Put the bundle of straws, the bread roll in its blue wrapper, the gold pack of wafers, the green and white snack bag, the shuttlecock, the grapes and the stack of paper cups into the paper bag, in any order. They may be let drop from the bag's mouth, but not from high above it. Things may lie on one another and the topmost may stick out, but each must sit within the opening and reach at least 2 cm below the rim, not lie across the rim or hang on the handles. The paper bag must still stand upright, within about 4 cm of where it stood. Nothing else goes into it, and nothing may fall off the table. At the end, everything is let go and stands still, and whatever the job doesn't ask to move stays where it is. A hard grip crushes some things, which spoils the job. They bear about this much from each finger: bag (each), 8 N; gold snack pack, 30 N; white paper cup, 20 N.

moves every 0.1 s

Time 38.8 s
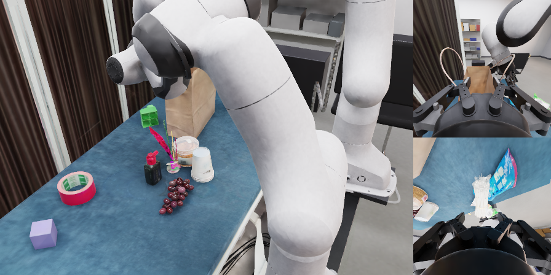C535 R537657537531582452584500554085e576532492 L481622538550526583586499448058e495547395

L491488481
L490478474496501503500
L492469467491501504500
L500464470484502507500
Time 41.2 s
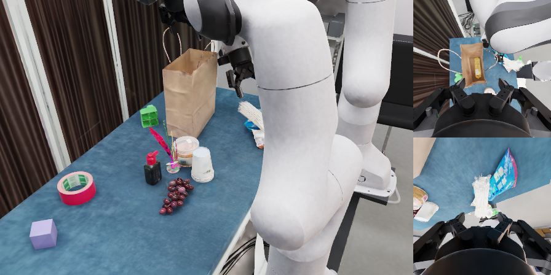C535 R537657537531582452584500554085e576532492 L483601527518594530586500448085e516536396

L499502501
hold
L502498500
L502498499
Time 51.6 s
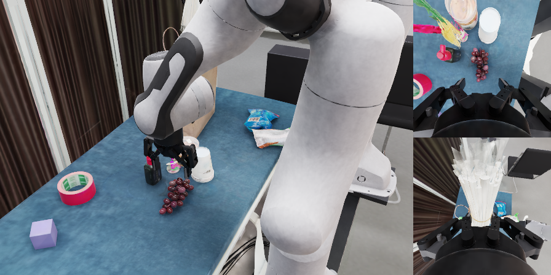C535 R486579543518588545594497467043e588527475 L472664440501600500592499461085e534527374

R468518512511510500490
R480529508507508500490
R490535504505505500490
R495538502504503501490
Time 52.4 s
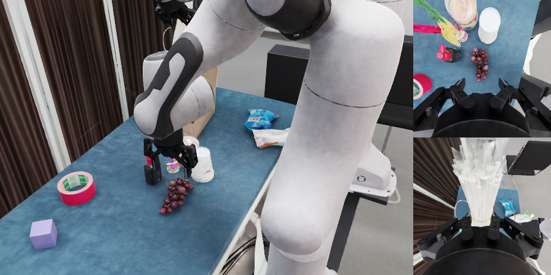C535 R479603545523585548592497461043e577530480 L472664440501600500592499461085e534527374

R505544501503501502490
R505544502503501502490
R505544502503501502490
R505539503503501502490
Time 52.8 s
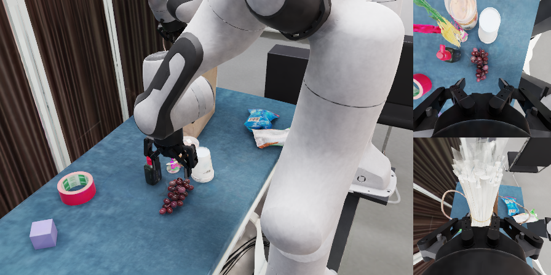C535 R479617545523585548592498461043e575530481 L472664440501600500592499461085e534527374

R504533503503501501490
R504519503503501502525
R503508502503501502525
R502499502503501502525
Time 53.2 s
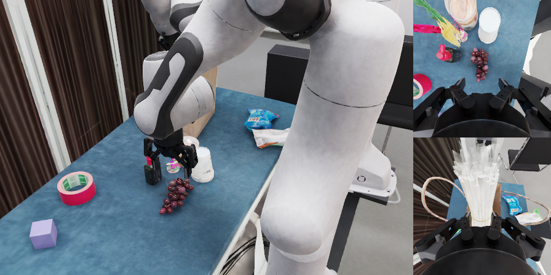C535 R479625545523585548592497461053e573531482 L472664440501600500592499461085e534527374

R502495503503501502519
R502495502503501502511
R502495502503501502500
R503496502502501502500
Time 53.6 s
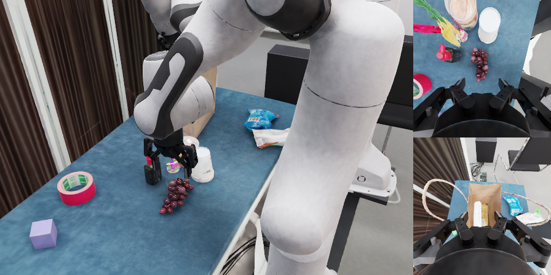C535 R479624545523584549592498461068e573531482 L472664440501600500592499461085e534527374

R503496500
R504498499
R503499498
R502500498
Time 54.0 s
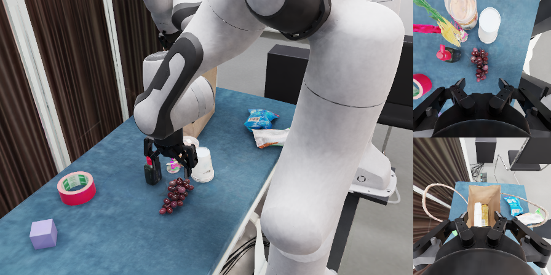C535 R480623546522584550592500460068e574531482 L472664440501600500592499461085e534527374

R501501498
hold
R498491495
R496481492
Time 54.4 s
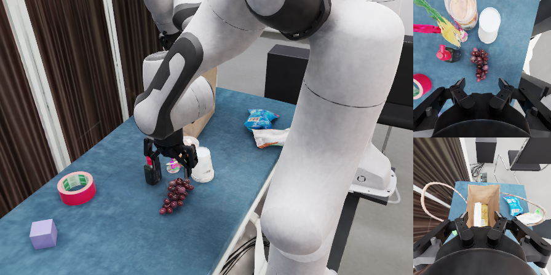C535 R480623545522584550592500460068e575531481 L472664440501600500592499461085e534527374

R494468488499500500500
R494457486497501500500
R497449490491501502500
R499446494484500504500
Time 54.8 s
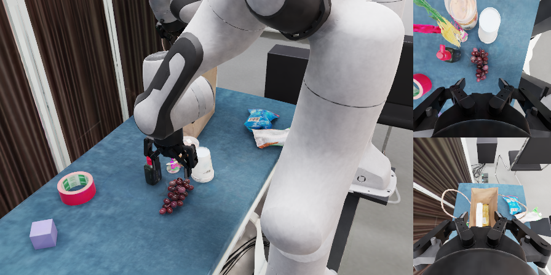C535 R478614542519584550592503460068e578530479 L472664440501600500592499461085e534527374

R501455500478500506500
R504465506475499507500
R504479508474499506517
R503490507475498506517
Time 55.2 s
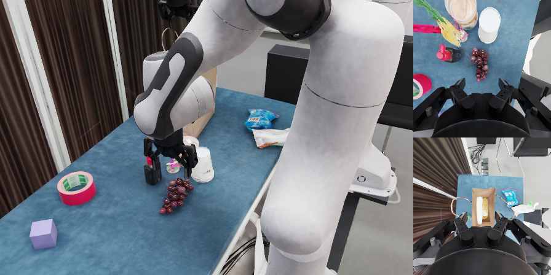C535 R479602543511594533591503459071e583528479 L472664440501600500592499461085e534527374

R500497503479498505514
R497500500482498504506
R495500497487497502500
R494500496491497501500
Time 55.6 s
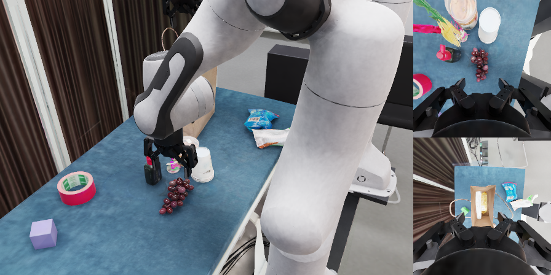C535 R481601546506598518591502458085e584528480 L472664440501600500592499461085e534527374

R493499495494497500500
R493499496495498499500
R494499496495498499500
R494499496495498499500
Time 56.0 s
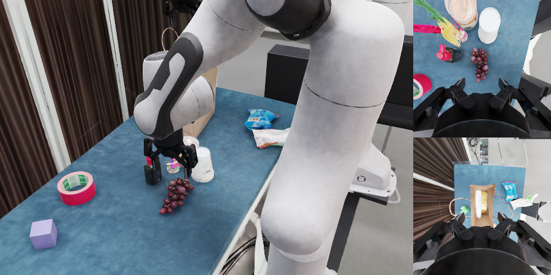C535 R481601545506599516591501459085e584528481 L472664440501600500592499461085e534527374

R494500497496498499500
R495500499497499499500
R496501500
R498501501
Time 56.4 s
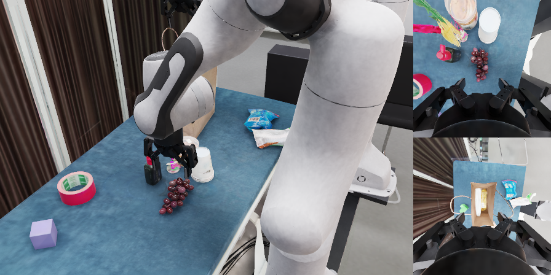C535 R479601544506599513592499460085e582528482 L472664440501600500592499461085e534527374

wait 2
R502499499
R502499499
R502499499
R502499499
R502499499
R502499499
R502499499
R513499501499500501500 L500511500
R524499503497499502500 L500521499
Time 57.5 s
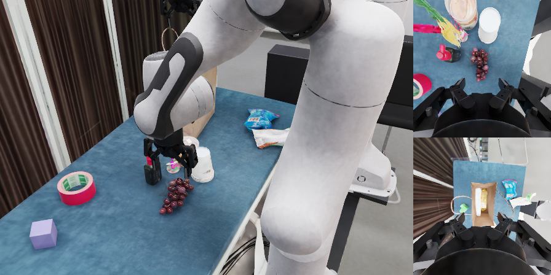C535 R480601545506599512592499460085e583528482 L473664440501600500592499461085e533527375

R538500505494499503500 L500535499
R548501507492499503500 L499547500
R554502508492499504500 L498554500
R556502507492499504500 L497556500
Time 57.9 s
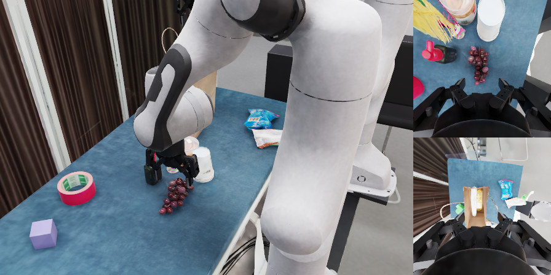C535 R491600548504600505592498461085e589527480 L473674439501600499592499462085e526528379

R556503505492498504500 L497551501
R555504503492498504500 L497544502
R553507502491498504500 L497537505
R552510503491498505500 L497532507502502501500
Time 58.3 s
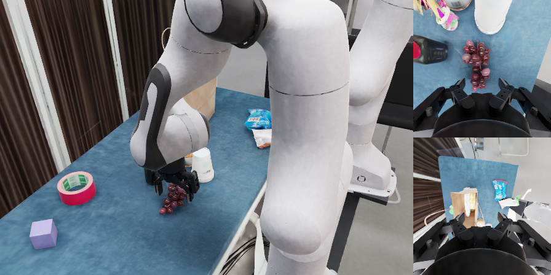C535 R505600550501600497592498462085e597526476 L473684437502600498592498462085e515532384

R550516503490498505500 L498522508502502502500
R549520503490498505500 L498515508502502502500
R546527502489498505500 L498509508502502501460
R543531502489498505500 L498506507502502501460
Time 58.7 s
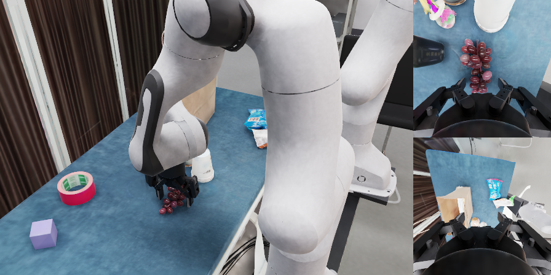C535 R520605552497599486593498464085e604526474 L473689438502600498592498462078e511534386

R537537501490498504500 L498505506502502501460
R533541501490498504500 L499505505502502501460
R527545501491498505500 L499505505502502501460
R522548502491499505500 L500504503501501501460
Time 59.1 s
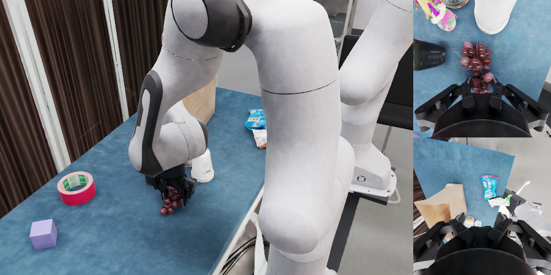C535 R531615552494597475594497466085e605526475 L473690439501600499592499460043e511535387

R518551505492499505500 L499503502501500500460
R515553506493499504500 L499502500500500500461
R514554507493499504500 L499491500500500500461
R514555507493499504500 L499481500500500500461
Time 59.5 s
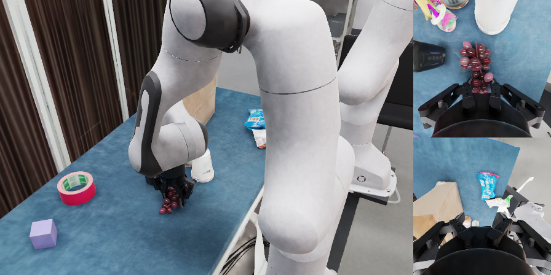C535 R536628552490594466594498467085e603526479 L472690440500600500592500460036e511535387

R513552508493499504500 L500467499501500500490
R513550509494499503500 L501453498501501499467
R510542508495500502500 L502449494500502499468
R510540508496500502500 L502443491500503499468
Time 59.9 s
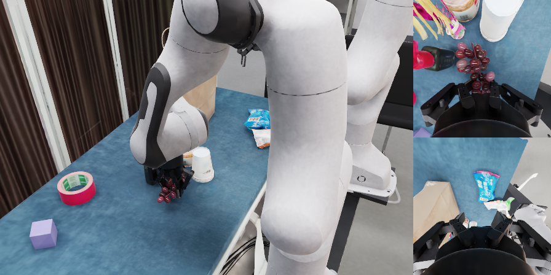C535 R540641552488590459595498468085e598527485 L471682442501600502592500461032e516532383

R510539508496500502500 L504441489501503499468
R510537508496499502500 L506444488501503498490
R511539508496499502500 L508443487502503498490
R512541508496500502500 L509442488502504497490
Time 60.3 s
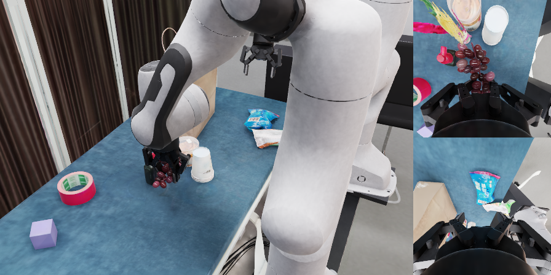C535 R543648552487588454595498469085e594528489 L470669443502600504592500460032e527528378

R512540509496500502500 L511446489503504497490
R512540509496500502500 L511447490503504497490
R511537509497499501500 L510451491503504497490
R510533510498499501500 L511455493503504497490
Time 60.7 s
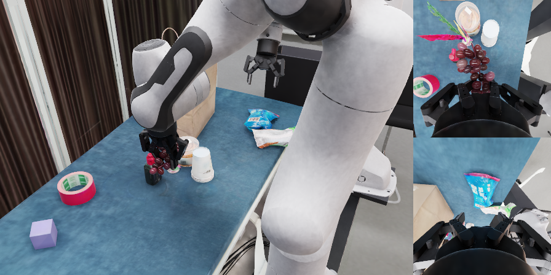C535 R546657552484584449595499470085e589530495 L470656441503600506591500458032e538526372

R508529511498499501500 L512461495504504497490
R505523511 L513470497503503496490
R505519511 L514475497503503496490
R504517510 L514479497503503496490
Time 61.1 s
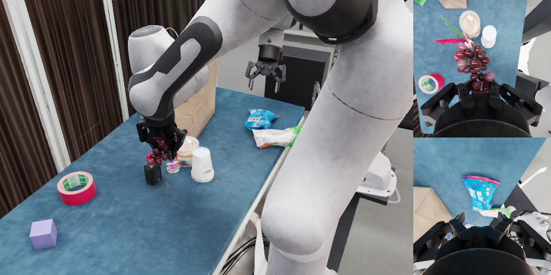C535 R548663553484583446596500470085e585532500 L469648440503600507591500458032e544526368

R504515509500500500500 L513480498503503496490
R504515508 L513481498503503496490
R505515508 L514481499503503496490
R505515508 L514481499503503496490
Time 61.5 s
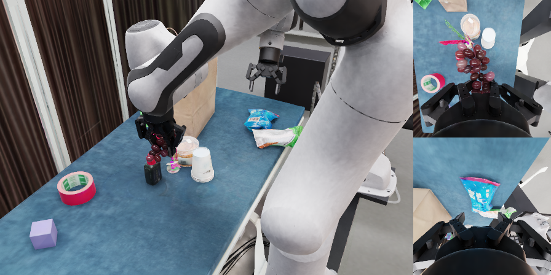C535 R549665553483582445596500470085e584533501 L469644440504600508590500457032e546526367

R505515508500500499500 L514481499503503497490
R504513509 L514484499503503497490
R503511509 L514487499502503497490
R502509508 L515489499502503497490
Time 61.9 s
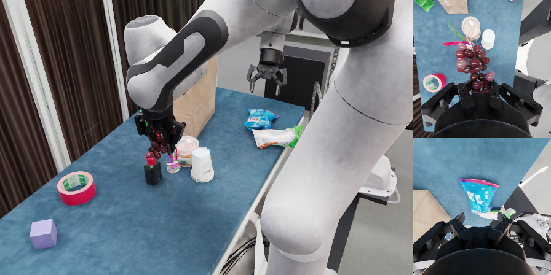C535 R549667553483582444596499470085e583534503 L469642440504600509590501457032e547526366

R502508507 L514491499502503496490
R502507507 L514491499502503496490
R502507506 L514492499502503497490
R502506505 L511492499502503498490
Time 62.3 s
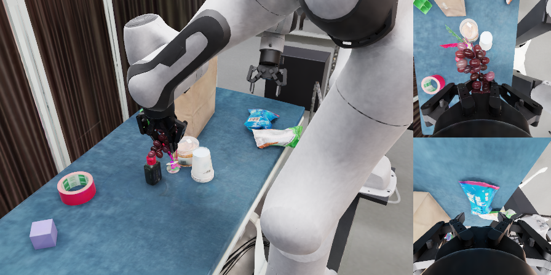C535 R549668554484582445596499470085e582535504 L471642440506599510590499456032e548526365

R501504503 L508494498
R500502501 L505497497
L503501497
R498499499 L501503497
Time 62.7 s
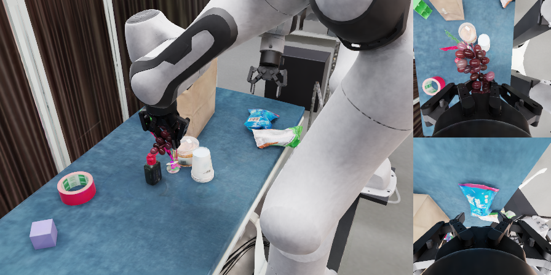C535 R550669555484582445596499470085e581535505 L473639440507599511589499454032e551526363

R498499499 L501504498
R499499498 L499503500
L499502501
L498501502
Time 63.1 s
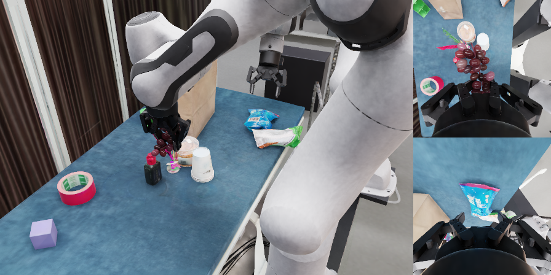C535 R549669555484582445596499471085e581535504 L473640439507599510589498454032e551526363

L498500502
L498500502
L498500502
L498500502
L498500502
L498501501
hold
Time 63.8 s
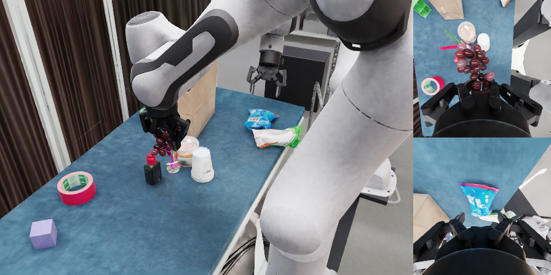C535 R550669555484582445596499471085e581535504 L473640440507599511589499454032e551526363

hold
hold
hold
hold
hold
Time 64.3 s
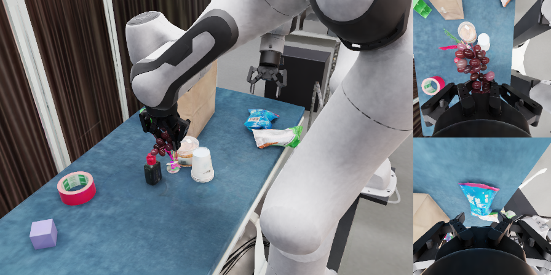C535 R550669555484582445596499471085e581535504 L473640440507599511589499454032e551526363

hold
hold
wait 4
L501496510
L502493519501500499490
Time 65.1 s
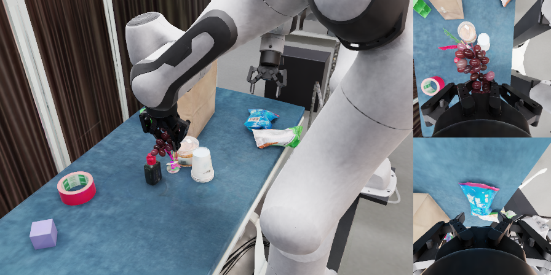C535 R550669555484582445596499471085e582535504 L473640440507599511589499454032e550526364

L503490532503501498490
L505487542503501497490
L506486548504501496490
L506486551503501496490
